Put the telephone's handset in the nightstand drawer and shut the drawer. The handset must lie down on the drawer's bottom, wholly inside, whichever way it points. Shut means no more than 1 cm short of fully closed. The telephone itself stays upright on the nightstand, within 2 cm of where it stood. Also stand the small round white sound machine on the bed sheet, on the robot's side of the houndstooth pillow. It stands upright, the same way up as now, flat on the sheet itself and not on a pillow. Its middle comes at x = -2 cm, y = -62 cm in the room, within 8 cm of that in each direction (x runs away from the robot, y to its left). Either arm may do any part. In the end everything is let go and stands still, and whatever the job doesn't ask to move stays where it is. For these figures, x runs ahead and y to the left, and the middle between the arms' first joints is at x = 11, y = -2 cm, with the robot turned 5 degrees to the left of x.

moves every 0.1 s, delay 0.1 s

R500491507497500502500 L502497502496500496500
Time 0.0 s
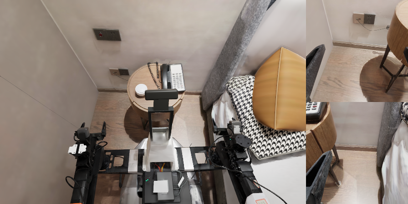C562 R590688321500524597600500500101 L420686314493520598600500507101

R501480515494500504500 L504492504494501492500
R499472523492499505495 L504488507491501489500
R495471526492498505495 L506488508490501487500
R496477522494499503500 L505490507492502490500
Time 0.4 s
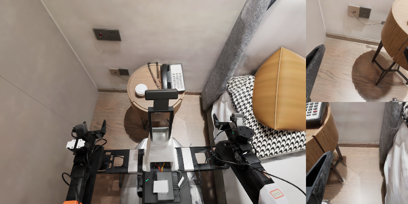C562 R589680328498533594600506500097 L422683316498532595599486507101

R495479524494499502500 L505491508491501491494
R493479527494499503500 L508490510489501489494
R494481525495500502500 L505491510491500491500
R498483527495502501495 L505492511491499491500
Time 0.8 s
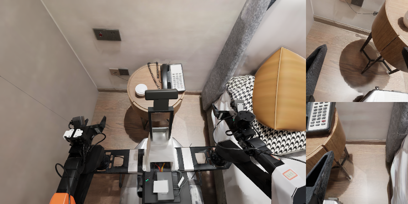C562 R586673337496540591600509501097 L424680320502544590596474510096

R495483530494502501495 L509492512489500490500
R495486528495502501500 L505492512490499492500
R488488528495499501500 L504493513490497492494
R488488531495500501500 L512494514488500491494
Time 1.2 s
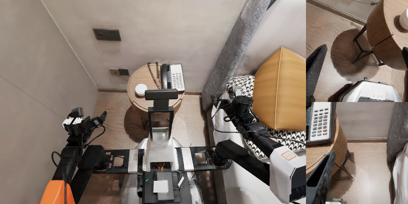C562 R584667346497547588599510498092 L426678324509555583592463515093

R487489528496499501500 L509495514490498493500
R487492528495500500500 L513496515489500493500
R485492531495500500500 L519497515487502491500
R485494529496500500500 L513497515489499493500
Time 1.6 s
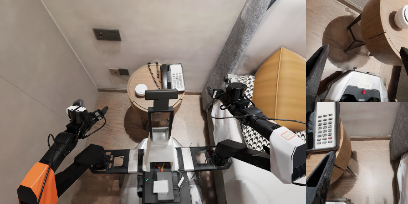C562 R578663357496553585599512498092 L430677330513567573587456524090

R484497528496500500494 L512500516489497495493
R481497529496500500494 L516500518487497494493
R482497527497500500500 L516500517489498495500
R480500526496500499500 L516503517488497496500
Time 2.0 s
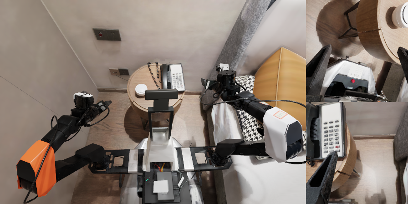C562 R571663367496557582599511497087 L435678336516577562582454536084

R478501528496500499500 L520506517486496495500
R480501525497500500500 L518505516488497497500
R479504524497500499500 L520508516488497498493
R476504525497500499500 L523510517487495498493
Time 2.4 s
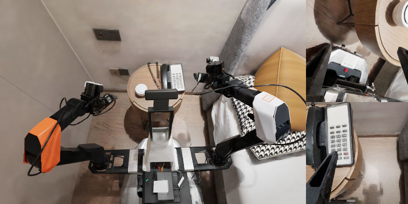C562 R563663376497561579599510496087 L442680342517585549576457548081

R478504523497500499500 L522509515488497498500
R477508521497500498494 L524513513487497499495
R474508522497500498494 L527515513487494500500
R475508520 L526514512489496501500
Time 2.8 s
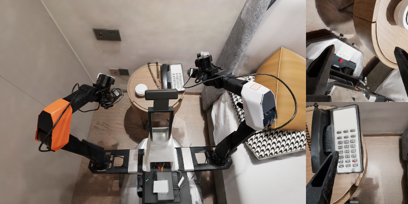C562 R554666384498565576600509496082 L451685348516593534571465561074

R476510518498499499500 L526518509489497502500
R476511517497500499500 L527520508488495502500
R475509517498500499500 L529520508488495502500
R474512515498500498500 L529523505489495504493
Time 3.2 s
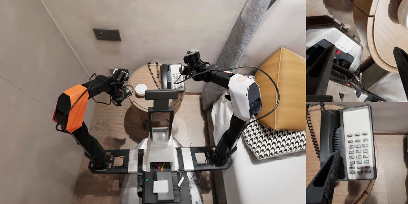C562 R544670390498568574600507496081 L461693351512597519567478571073

R474513513498500498500 L529524503490495505493
R474513513498499498500 L529525501490496505500
R483509509 L520517501493498503500
R482510508499500499495 L517519499494498503500
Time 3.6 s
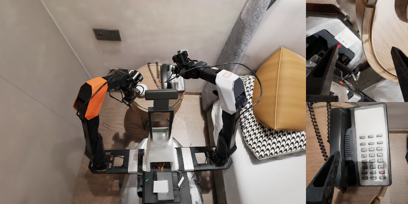C562 R535675394499570571600504497081 L470703352504600506564493576067

R479512508499500498495 L517522498495496503500
R476514509 L519525498495496504500
R483512506499500498500 L513519498496498503500
R486509504 L507515500
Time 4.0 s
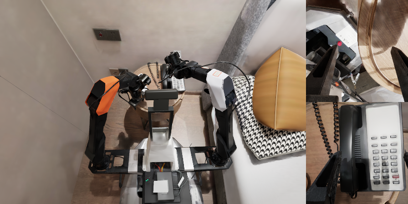C562 R528679396501571570600502497077 L476711351499600499561501580067

R487507504499500499500 L502513500
R487507504 L501513500
R490507504 L500511500
R492505503 L500509500
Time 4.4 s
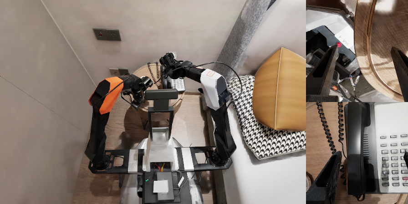C562 R523682397501572569600502497077 L477715351500600500561500580067

R493504502 L500508501
R493503502500500499500 L499508501
R494504502 L499507501
R494504503 L499507501
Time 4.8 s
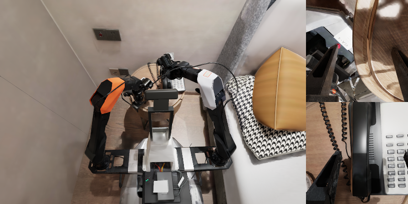C562 R520683397501572569600501498077 L477718352500600500560499580067

R496503503 L499508501
R498501502 L499507501
L499507500
L499507500
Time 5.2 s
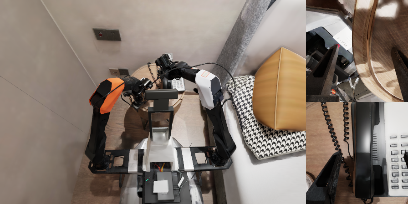C562 R520684397501572569600501497077 L478718352501600501560499580066

L499507500
L499507500
L499507500
L499507500
L499507500
R498506501498500500500 L498504498499499501460
R496512501496500500500 L496502495499499501460
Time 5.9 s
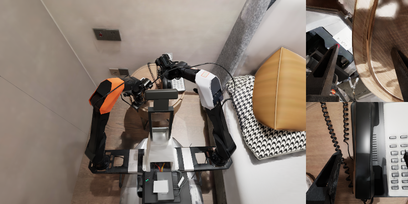C562 R519684398502572569600501497077 L478718352502600502560497580053

R495520502494500500494 L494502493497500502460
R495524503493499500494 L496502494498500502466
R497524505494500500495 L499503498499499501478
R500522506496501499500 L500503500499499500483
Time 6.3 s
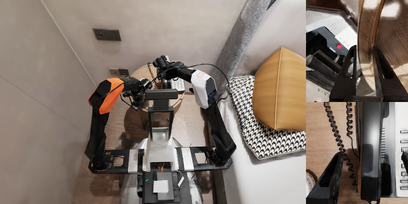C562 R516692398501578563600500498071 L477718350500600500561500580019

R502520506 L500503494500499500483
R502519506 L500503488500500500483
R503517505 L500503474
R504516505 L500503461
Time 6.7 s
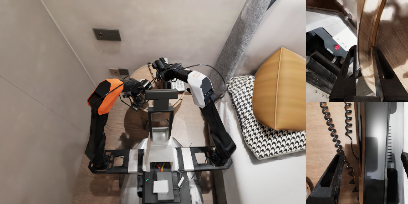C562 R516699400502579562600500497070 L477718349501600504559496581019

R504513503 L499503453496502501490
R504510502 L499503452496502501490
R503507501 L499503462497502501490
R503504501 L498503462497502501490
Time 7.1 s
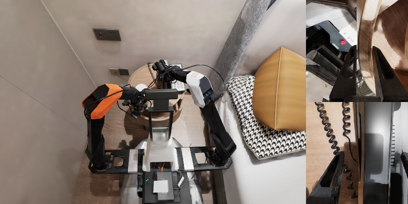C562 R516703400502579561600500497070 L478718334501600503558497581018

R503501501 L498503459497502501490
R502500502 L498503463497502501490
R502500502500500500460 L498503462497503501490
R502500502500500500460 L497503460497502501490
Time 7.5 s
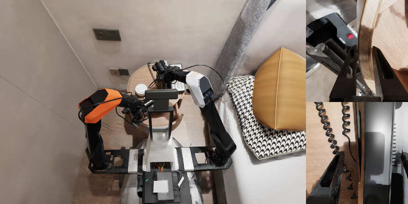C562 R516703400502579561600500497056 L478718323501600503558497581018

R502501501500500500460 L497503467497503501490
R501500501500500500463 L497503471497503501490
R501500501500500500463 L497503472498502502490
R501500500500500500463 L496503475498502502490
